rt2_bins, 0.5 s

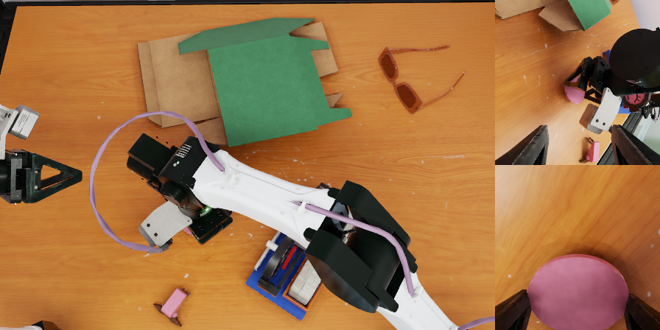R 249 97 25, 4 7 -100, 77 63 8, 67. L 263 273 193, 24 -79 -57, -40 -61 68, 46. Camera -7 -6 850, 40 2 -92, 0 -100 -2

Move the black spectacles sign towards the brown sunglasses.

0 128 128 128 129 128 128 86 128 128 128 128 128 128 131
